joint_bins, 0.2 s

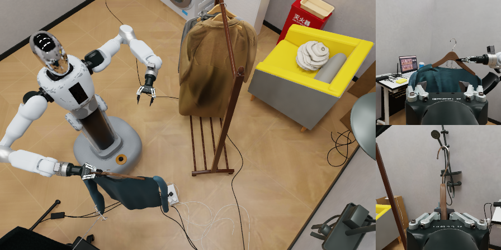R joints -42 24 18 114 80 -21 -9, 573 -188 1142, 77 64 -10, 61 -77 -19, 12. L joints 108 -27 -84 -121 -76 15 46, 400 234 1151, 58 -81 -8, -80 -59 9, 70. Camera 1183 -209 2575, -31 33 -89, 71 70 1

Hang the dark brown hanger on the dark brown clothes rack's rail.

134 129 122 126 124 126 111 0 123 147 138 139 123 120 138 177
